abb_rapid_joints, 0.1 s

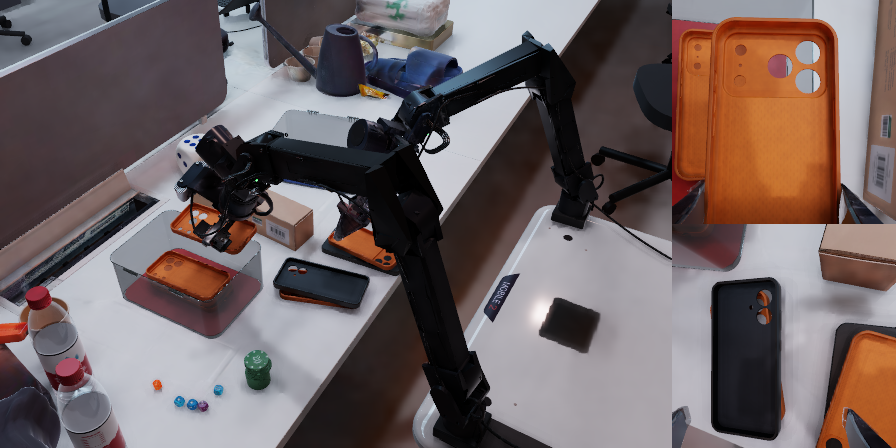R joints 52 115 97 -41 6 40, 326 91 116, 36 34 -87, 23 -93 -28, 88. L joints -6 110 98 -45 3 -13, 492 236 140, 49 -12 -86, 6 -98 17, 74. Camera -120 866 853, 40 -66 -63, -85 -52 0
T_ROB_R: MoveAbsJ [52.0,115.4,97.3,-41.3,6.3,40.5], vmax, fine, tool0;
T_ROB_R: g_MoveTo 87.7;
T_ROB_L: MoveAbsJ [-6.5,110.4,98.1,-44.8,3.0,-13.1], vmax, fine, tool0;
T_ROB_L: g_MoveTo 73.9;

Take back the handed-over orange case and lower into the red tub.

T_ROB_R: MoveAbsJ [57.3,120.6,101.2,-42.2,15.7,42.7], vmax, fine, tool0;
T_ROB_R: g_MoveTo 88.6;
T_ROB_L: MoveAbsJ [-4.6,114.6,103.3,-46.9,-0.6,-9.1], vmax, fine, tool0;
T_ROB_L: g_MoveTo 61.7;
